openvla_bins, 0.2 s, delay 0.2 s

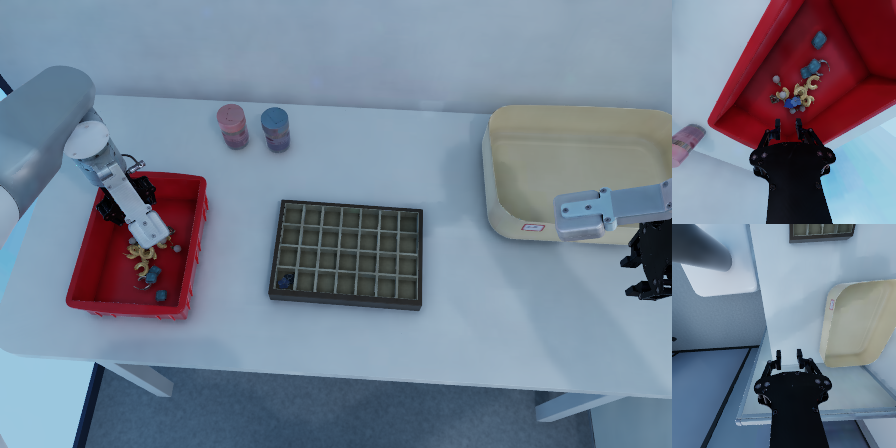R 353 59 634, 0 45 89, 7 -89 45, 29. L -328 -16 894, 0 45 89, -77 57 -29, 27. Camera 862, 0 -45 -89

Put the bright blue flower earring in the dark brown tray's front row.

128 128 128 128 128 128 108 128 133 140 127 128 129 93
